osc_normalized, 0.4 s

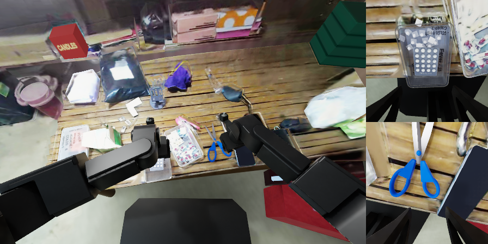R 468 -173 83, -1 2 -100, 41 -91 -3, 48. L 413 123 121, 0 1 -100, 12 -99 -1, 72. Base. Camera 219 21 700, 51 0 -86, 1 -100 1

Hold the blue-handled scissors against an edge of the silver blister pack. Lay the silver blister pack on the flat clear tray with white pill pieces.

[-0.022, -0.021, 0.007, -0.015, 0.004, 0.021, 0.02, -0.021, -0.013, 0.012, -0.007, 0.007, -0.016, -0.45, 0.000, 0.000, 0.000]
